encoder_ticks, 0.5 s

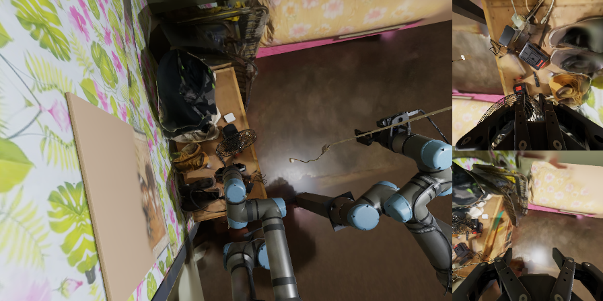R joints -73 -54 -112 -78 82 16, 372 -288 430, 48 -1 -88, -2 -100 0, 88. L joints 74 -107 134 -137 -89 -188, 432 248 191, 31 -6 -95, 13 99 -2, 35. Camera 390 283 1419, 10 -4 -99, -36 -93 0
1219,1436,777,1159,2987,2231,88,2892,834,3572,484,1031,-93,35

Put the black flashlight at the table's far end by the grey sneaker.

1219,1436,777,1159,2987,2231,88,2748,999,3732,138,1302,-343,34
